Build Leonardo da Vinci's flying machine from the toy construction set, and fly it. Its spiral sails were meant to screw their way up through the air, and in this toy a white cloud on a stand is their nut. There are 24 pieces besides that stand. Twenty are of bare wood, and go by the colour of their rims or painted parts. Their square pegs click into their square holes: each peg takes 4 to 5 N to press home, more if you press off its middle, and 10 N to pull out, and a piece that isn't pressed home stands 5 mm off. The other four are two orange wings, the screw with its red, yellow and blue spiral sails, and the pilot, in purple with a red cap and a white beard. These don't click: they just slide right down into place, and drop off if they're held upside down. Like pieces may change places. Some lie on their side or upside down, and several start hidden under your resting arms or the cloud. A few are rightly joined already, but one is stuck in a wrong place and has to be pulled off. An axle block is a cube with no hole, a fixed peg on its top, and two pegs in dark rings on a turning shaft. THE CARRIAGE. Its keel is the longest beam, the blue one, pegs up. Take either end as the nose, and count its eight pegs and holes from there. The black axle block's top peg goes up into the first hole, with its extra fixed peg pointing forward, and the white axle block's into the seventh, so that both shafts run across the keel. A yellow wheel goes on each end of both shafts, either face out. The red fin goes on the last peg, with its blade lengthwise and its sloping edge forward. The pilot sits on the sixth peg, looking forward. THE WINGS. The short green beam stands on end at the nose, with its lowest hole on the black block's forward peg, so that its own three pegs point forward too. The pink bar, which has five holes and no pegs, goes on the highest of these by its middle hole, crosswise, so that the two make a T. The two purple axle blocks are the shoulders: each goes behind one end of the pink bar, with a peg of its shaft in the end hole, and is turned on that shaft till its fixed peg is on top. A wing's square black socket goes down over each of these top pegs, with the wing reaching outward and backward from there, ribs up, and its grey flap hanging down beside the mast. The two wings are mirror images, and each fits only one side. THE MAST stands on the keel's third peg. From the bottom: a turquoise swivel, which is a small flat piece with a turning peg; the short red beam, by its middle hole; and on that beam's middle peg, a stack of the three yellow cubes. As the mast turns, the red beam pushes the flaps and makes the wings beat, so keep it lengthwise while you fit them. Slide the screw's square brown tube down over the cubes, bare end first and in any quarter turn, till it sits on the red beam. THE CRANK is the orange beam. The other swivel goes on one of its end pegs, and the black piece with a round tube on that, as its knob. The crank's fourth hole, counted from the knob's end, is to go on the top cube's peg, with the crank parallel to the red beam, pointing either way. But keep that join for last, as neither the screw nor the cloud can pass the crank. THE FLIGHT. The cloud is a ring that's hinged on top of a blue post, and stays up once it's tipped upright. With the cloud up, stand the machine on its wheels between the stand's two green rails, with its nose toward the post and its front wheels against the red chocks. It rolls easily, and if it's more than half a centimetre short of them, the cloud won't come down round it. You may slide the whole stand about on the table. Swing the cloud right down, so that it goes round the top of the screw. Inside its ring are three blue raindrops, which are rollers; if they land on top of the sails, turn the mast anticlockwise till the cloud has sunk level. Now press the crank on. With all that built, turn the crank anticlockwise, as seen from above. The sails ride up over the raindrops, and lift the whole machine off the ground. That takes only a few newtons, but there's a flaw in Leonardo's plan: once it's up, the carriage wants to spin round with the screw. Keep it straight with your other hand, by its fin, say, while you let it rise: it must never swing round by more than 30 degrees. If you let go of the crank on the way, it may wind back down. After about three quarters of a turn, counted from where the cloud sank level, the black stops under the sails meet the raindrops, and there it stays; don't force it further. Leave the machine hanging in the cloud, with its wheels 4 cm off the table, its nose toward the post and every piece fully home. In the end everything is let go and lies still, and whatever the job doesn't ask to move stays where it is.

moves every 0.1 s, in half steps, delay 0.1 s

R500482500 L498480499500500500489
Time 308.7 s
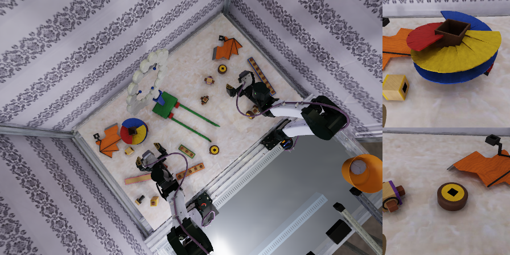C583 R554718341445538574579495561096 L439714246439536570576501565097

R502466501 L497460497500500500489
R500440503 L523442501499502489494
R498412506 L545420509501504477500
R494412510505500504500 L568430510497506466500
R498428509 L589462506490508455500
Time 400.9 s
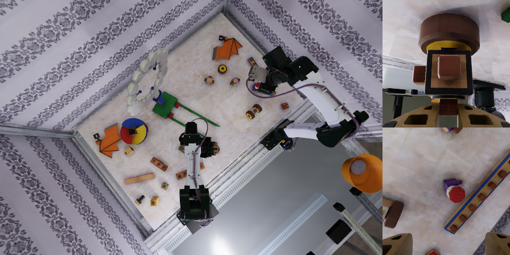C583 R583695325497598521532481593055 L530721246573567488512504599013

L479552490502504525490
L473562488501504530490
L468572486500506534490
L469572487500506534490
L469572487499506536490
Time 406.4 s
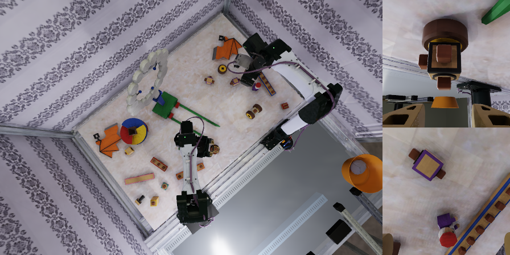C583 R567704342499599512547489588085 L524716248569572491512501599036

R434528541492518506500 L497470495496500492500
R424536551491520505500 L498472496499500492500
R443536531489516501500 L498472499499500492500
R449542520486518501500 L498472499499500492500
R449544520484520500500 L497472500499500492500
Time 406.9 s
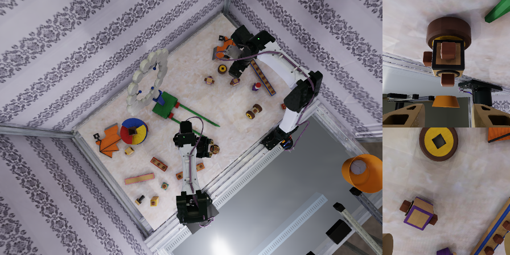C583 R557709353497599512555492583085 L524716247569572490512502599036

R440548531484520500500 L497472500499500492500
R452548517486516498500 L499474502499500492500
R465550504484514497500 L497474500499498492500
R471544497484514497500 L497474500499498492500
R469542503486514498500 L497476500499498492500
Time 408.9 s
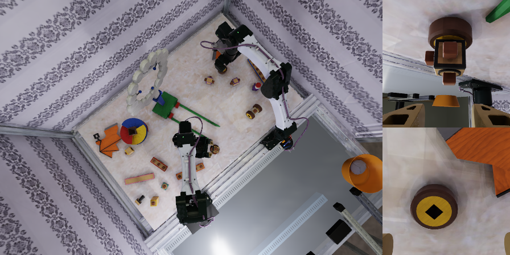C583 R544723364498600505570498571085 L523715247569571490512503599036

R491524482491500498500 L503478500499500492500
R493524484493500496500 L503480500499498492500
R496522486493500496500 L503480500499498492500
R501516493494500498500 L503480500499498492500
R504508495 L503480500499498492500
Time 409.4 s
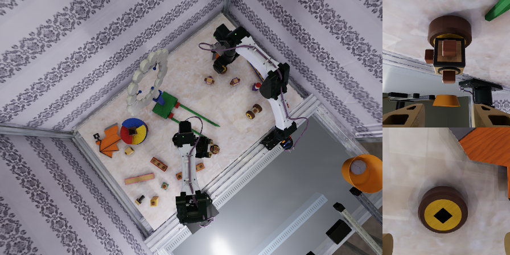C583 R542725363498600503570499572085 L523715247569571490512502599036

R505506497 L503480500499498492500
R505504497 L503480500499498492500
R505504497 L503480500499498492500
R505504497 L503482503501500493500
R505504497 L506484502501500493500
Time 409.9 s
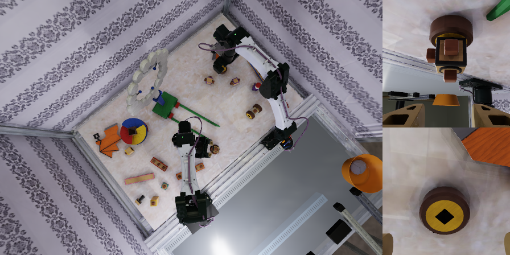C583 R542725362497600503570500572085 L523714246570571489512503599036

R507504498 L506488502
R505504497 L506492500
R505504497 L504494501
R504504498 L503494503
R504504498 L503494503
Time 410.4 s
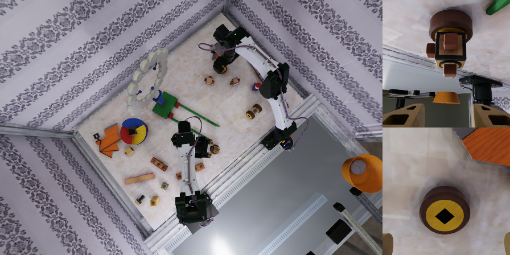C583 R542725362498600502570500572085 L523713246570570489512503599036

R504504498 L503494503
R504504498 L503494503
R506502500 L505496504
R506502500 L503496503
R504502498 L503498503
R500520497498500496500 L503498503
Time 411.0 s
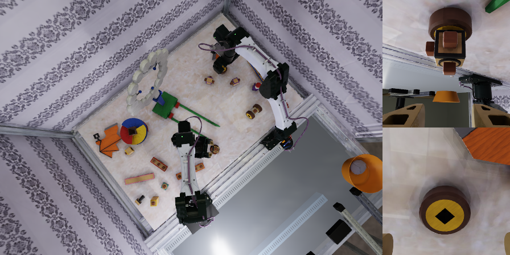C583 R542725362498600502570500572085 L523712247571570490512503599036

R497534497497500495500 L503498503
R495540496497502495500
R494542498
R496534502
R494528508
R494524510
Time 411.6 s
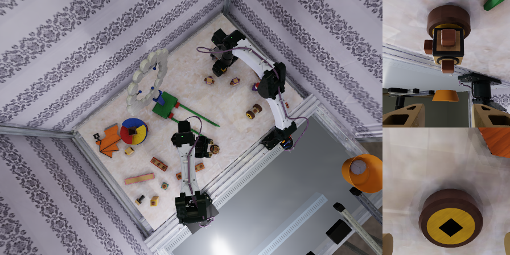C583 R543732360501600498570501571085 L523712247572569490512502599036

R493516512
R493516512
R493518512
R494522510
R495516509
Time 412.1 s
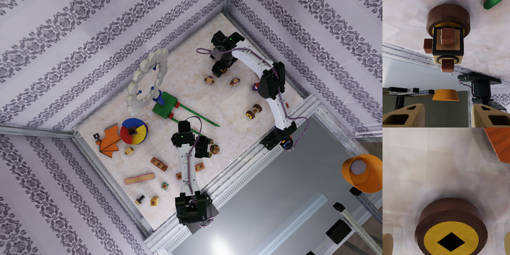C583 R543735360501600498571501571085 L523712247572569490512502599036

R495512509
R494506510
R495504509
R495504509
R495504509
R495504509
R496504507
R496504507
R496504507
R496502507
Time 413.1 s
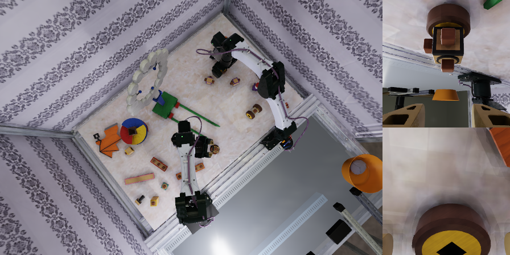C583 R542736360501600499571501571085 L523712247572569490512502599036

R495502509
R495502509
R495502509
R495502509
R495502509
R496502507
R498502506
R499502504
hold
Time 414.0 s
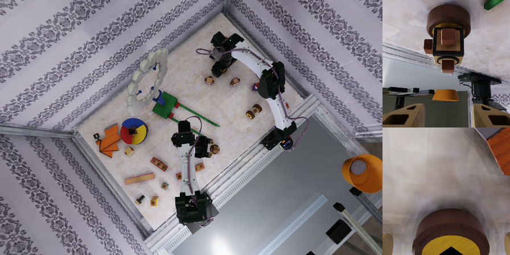C583 R542736361500600500571500571085 L523712247572569490512502599036

hold
R502502501501498498460
R502502501501498498460
R502502501501498498460
R502502501500498500460
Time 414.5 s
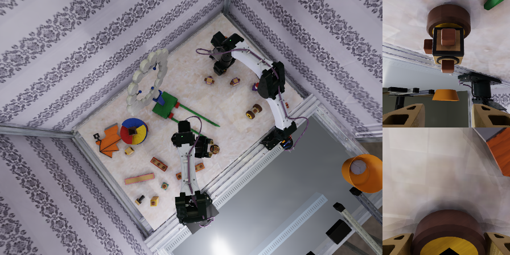C583 R542736361499600500571500571051 L523712247572569490512502599036

R502502501500498500460
R500502500498498499460
R502482501 L479496490507498504500
R504462501 L460492482513496506500
R503444481501504498490 L435486472519492511500
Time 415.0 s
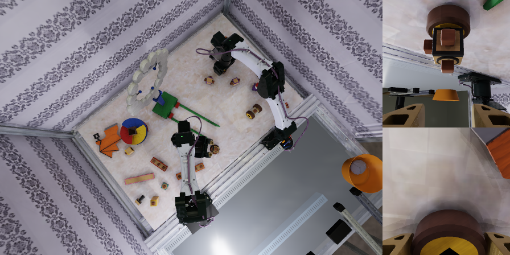C583 R541736362499600500571500571051 L522712247572569491511502599036

R505430460500508497490 L420478462528490516500
R504420443500512497490 L416472461533492520500
R501400430502512501490 L413474461533494525500
R499388426505514504490 L413482461531494529500
R502390423505516504490 L413488458528494529500
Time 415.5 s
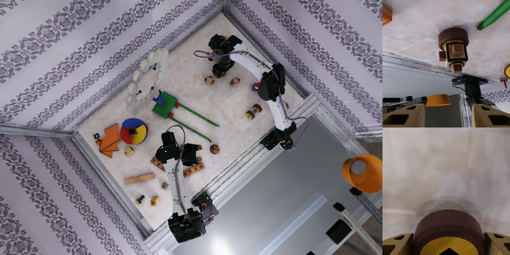C583 R540731354502600498573500568051 L508708241568573507502489599036

R505414444506514502490 L437492466521496525500
R507428438504512501490 L436492467519496527500
R510434432502512501490 L431492463518496528500
R507430420503512503490 L417488456520492532500
R502428442506510505490 L434490460515494528500
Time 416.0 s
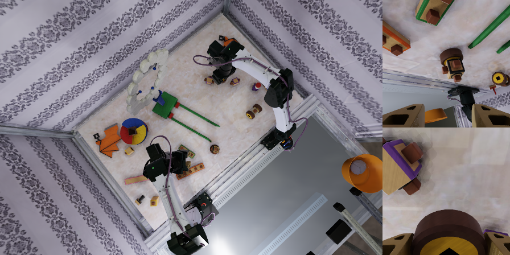C583 R539722339503600497578500563051 L491704236557579523496475597036

R500428440508510506490 L438490459512496529500
R503434437506510505490 L435492456510496529500
R506438421505510504490 L421490452510490532500
R503442440506508505490 L438492459508494528500
R502442439505508507490 L440488460507496532500
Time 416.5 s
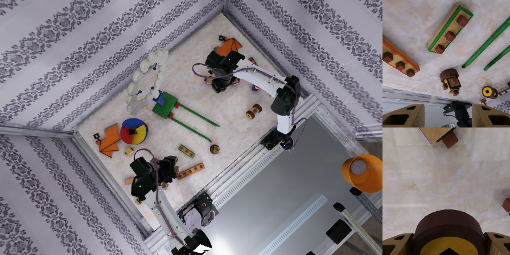C583 R537716325502600498579499561051 L478701230544583534492467594036

R504444436505508507490 L435486459506498534500
R505444423503508505490 L418480455508494538500
R503448437505506507490 L433480465506496534500
R504448436505506507490 L436476470506498534500
R508452431503506505490 L438476471504500535500
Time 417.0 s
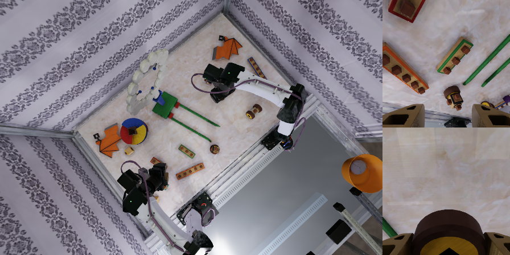C583 R535712313501600499580499559051 L467700224533587537492463593036

R507452417503506505490 L428474468503498537500
R506454437503504505490 L444478474503500531500
R509456437503504505490 L454480480502500528500
R511460434503506505490 L461484481499500526500
R511460418 L456482478499500526500
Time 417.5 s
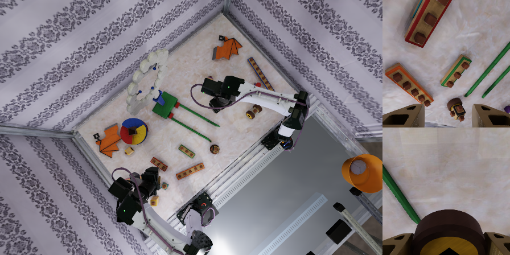C583 R533710299501600499581499559051 L458698220524589539493461592036

R510460438503502505490 L462482483501500524500
R509460440503502505490 L472486487500500521500
R513464438 L481492492499500517500
R513466422502502504490 L482492493499500517500
R515468439 L484492494500500516500
